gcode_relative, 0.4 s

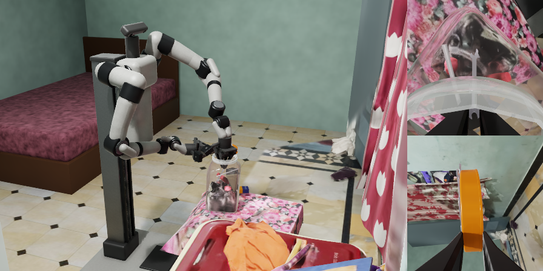R 309 142 186, 84 53 -10, -9 -5 -99, 20. L 420 -31 194, -1 -1 -100, -79 62 1, 10. Camera 929 -1646 950, -33 88 -34, 94 35 0

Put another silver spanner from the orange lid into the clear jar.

T1 G91 G1 X0.0 Y0.0 Z0.0 A0.0 B0.0 C0.0 S5.7
T2 G91 G1 X0.0 Y0.1 Z-0.3 A-0.1 B0.1 C0.4 S25.4
